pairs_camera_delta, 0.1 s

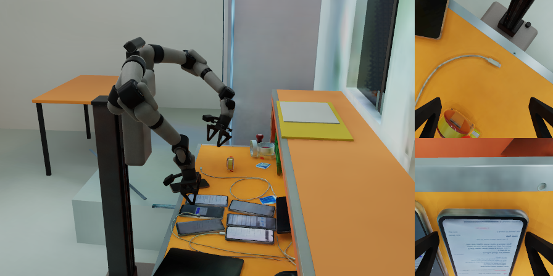R -55 244 1702, 18 93 32, 12 -34 93, 89. L 31 18 1967, -43 90 6, -51 -30 81, 89. Camera 828, 0 -94 -34

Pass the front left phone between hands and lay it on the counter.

R: position x=+0 y=+0 z=+0 grip=+1 | L: position x=+0 y=+0 z=+0 grip=-1
